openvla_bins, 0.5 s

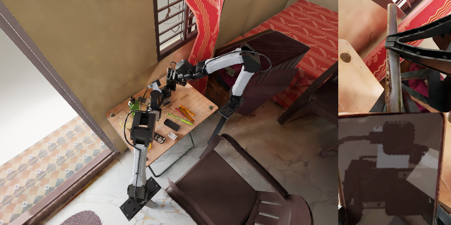R 21 -216 1083, -60 -2 80, 77 24 59, 77. L -3 -173 1064, 44 -75 50, 62 -15 -77, 11. Camera 946, 0 -53 -85

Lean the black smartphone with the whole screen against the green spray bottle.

135 128 120 128 127 128 255 127 129 127 128 128 128 0
